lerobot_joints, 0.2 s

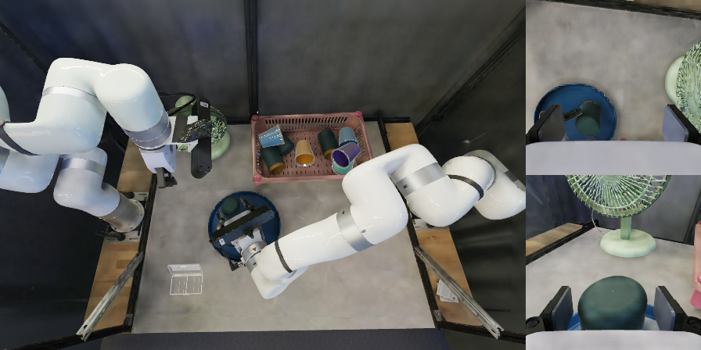R joints 24 53 -3 102 -81 74 132, -16 156 111, 86 44 -27, 46 -89 0, 77. L joints 2 -38 -2 49 4 91 -2, 22 280 328, 7 11 -99, 99 8 8, 89. Camera -278 56 883, 43 -1 -90, -4 -100 -1
{"right_j1.pos": 23.6, "right_j2.pos": 53.1, "right_j3.pos": -3.1, "right_j4.pos": 101.9, "right_j5.pos": -81.0, "right_j6.pos": 73.7, "right_j7.pos": 132.4, "right_grip.pos": 87, "left_j1.pos": 1.6, "left_j2.pos": -38.4, "left_j3.pos": -1.5, "left_j4.pos": 49.4, "left_j5.pos": 3.8, "left_j6.pos": 91.1, "left_j7.pos": -1.6, "left_grip.pos": 100}

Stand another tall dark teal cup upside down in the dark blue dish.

{"right_j1.pos": 25.2, "right_j2.pos": 48.0, "right_j3.pos": -2.5, "right_j4.pos": 98.0, "right_j5.pos": -79.9, "right_j6.pos": 75.7, "right_j7.pos": 131.5, "right_grip.pos": 87, "left_j1.pos": 1.6, "left_j2.pos": -38.4, "left_j3.pos": -1.5, "left_j4.pos": 49.4, "left_j5.pos": 3.8, "left_j6.pos": 91.1, "left_j7.pos": -1.6, "left_grip.pos": 100}
